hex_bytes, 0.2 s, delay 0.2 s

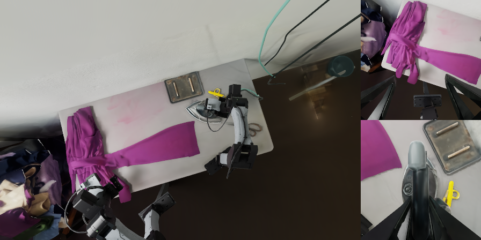R 188 1119 184, -42 91 6, 15 1 99, 32. L -330 923 -187, -26 90 34, 80 0 59, 98. Camera 1236, 0 99 11, 100 0 0

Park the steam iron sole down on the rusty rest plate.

7DD7FA7FF8007D481FFFF800800800800800800000
